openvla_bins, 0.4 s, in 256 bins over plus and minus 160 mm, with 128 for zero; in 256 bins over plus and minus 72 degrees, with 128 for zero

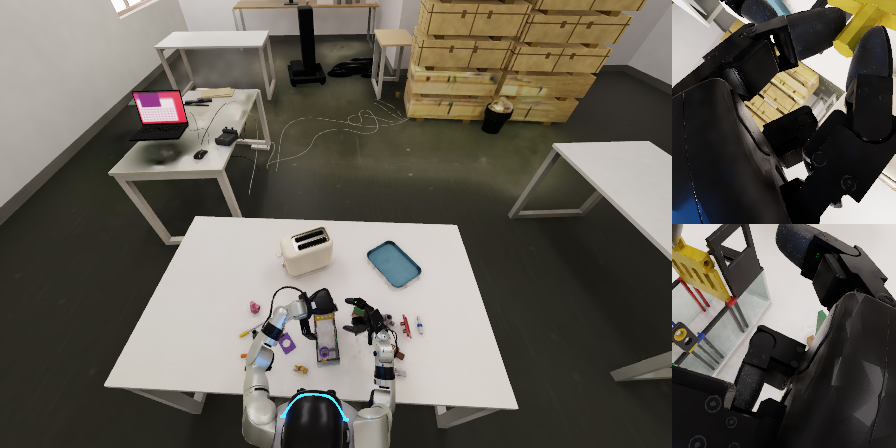R 38 319 976, -99 -16 0, 10 -61 79, 94, tips -3 28 131, -5 138 127, -40 44 61. L -45 318 992, -3 45 89, -99 11 -9, 12, tips -1 -78 128, -1 -94 131, -41 -42 56. Camera 1088, 0 -67 -74

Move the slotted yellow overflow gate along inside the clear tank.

128 128 128 128 128 128 255 128 128 128 128 128 128 128 128 128 128 140 142 129 129 127 0 128 128 128 128 128 128 128 128 128
